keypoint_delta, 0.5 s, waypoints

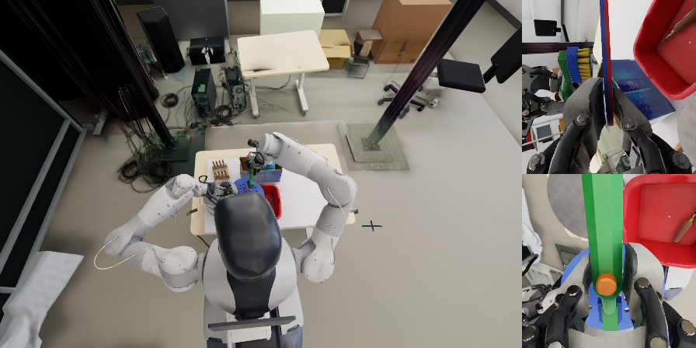R -53 977 562, -41 91 5, 91 41 2, 28. L -119 982 455, 88 46 14, -39 86 -33, 7. Camera 1294, 0 87 49, 100 0 0

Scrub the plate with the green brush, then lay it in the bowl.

R496523492520509500469486498 L499500500503494503498506498
